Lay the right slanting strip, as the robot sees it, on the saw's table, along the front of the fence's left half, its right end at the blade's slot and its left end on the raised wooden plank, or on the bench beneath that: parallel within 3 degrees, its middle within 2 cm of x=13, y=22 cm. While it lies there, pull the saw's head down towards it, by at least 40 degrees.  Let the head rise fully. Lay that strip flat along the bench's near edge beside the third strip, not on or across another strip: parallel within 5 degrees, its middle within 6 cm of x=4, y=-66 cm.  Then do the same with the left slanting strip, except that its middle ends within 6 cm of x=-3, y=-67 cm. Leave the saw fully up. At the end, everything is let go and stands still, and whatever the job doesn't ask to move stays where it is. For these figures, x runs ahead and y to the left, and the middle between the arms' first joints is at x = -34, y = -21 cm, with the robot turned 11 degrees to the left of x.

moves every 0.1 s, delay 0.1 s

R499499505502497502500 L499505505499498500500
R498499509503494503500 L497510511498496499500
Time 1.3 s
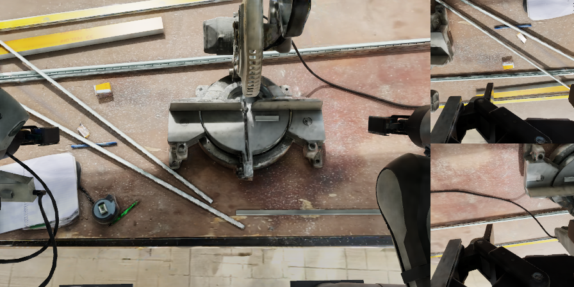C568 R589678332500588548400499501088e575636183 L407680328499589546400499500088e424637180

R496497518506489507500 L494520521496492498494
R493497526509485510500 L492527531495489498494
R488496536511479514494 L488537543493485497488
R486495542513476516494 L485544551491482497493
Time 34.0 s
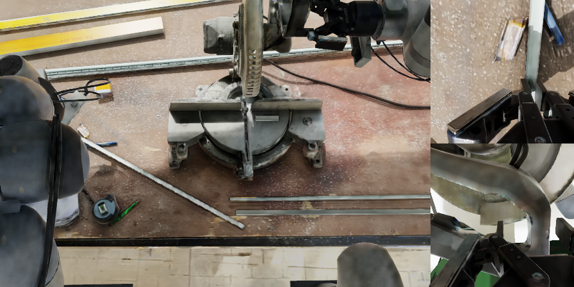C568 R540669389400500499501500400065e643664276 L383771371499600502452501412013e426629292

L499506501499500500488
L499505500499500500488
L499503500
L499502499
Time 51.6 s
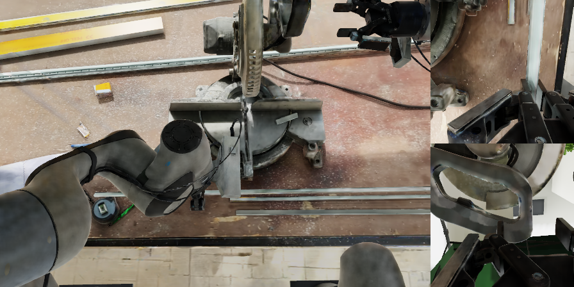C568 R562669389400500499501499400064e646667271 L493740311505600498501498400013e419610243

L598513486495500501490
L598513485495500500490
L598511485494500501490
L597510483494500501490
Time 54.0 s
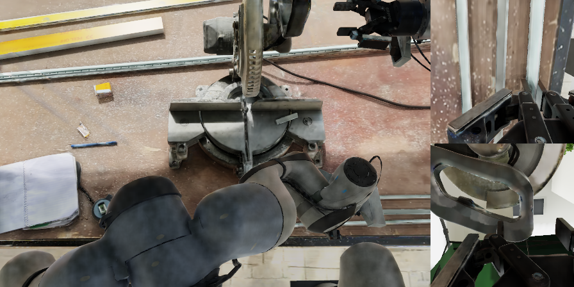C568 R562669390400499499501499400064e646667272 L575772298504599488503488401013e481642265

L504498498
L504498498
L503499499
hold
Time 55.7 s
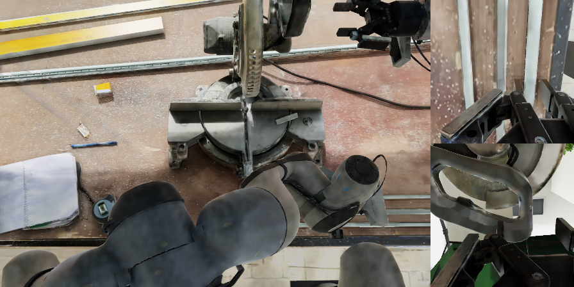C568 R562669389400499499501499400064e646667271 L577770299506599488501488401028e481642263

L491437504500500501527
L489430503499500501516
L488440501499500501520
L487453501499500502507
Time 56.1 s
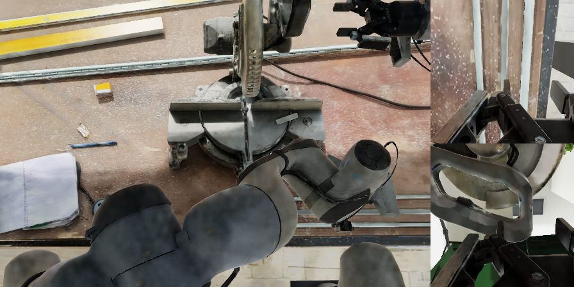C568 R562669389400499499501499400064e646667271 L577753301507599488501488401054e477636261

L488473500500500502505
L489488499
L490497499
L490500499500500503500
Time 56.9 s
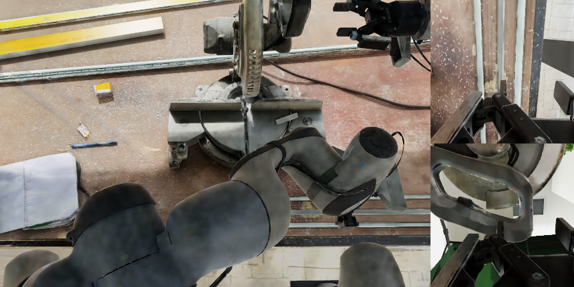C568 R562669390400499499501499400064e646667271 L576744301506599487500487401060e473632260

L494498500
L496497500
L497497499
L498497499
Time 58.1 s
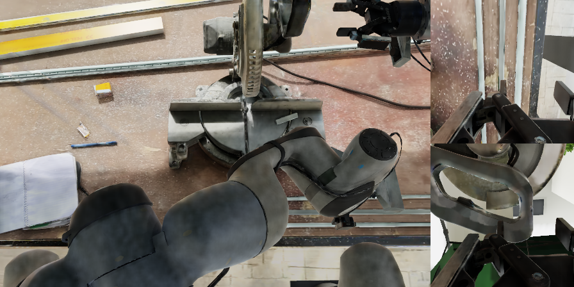C568 R562669390400500499501499400064e646667271 L574744301505599488501488401060e472631259

hold
hold
hold
hold
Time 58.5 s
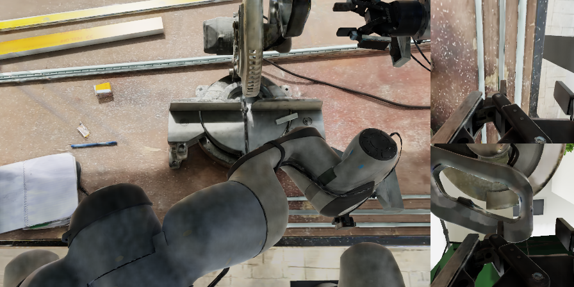C568 R562669390400500499501499400064e646667271 L574744301505599488501488401060e472631259

hold
hold
hold
hold
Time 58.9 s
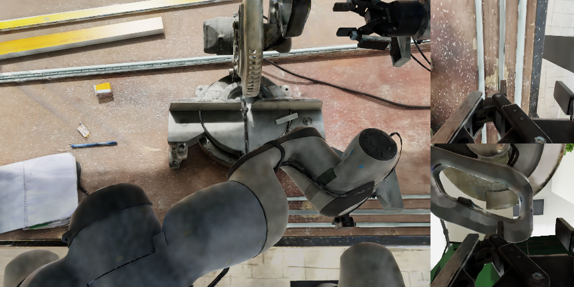C568 R562669390400500499501499400064e646667271 L574744301505599488501488401060e472631259

done
